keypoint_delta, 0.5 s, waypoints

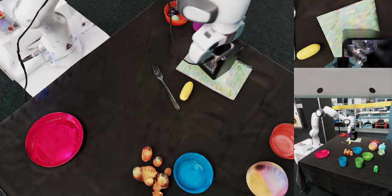R 220 647 502, 2 100 3, 81 -4 59, 3. Camera 775, 0 89 46, 100 0 0

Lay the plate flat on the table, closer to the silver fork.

R505502500482501485519499511
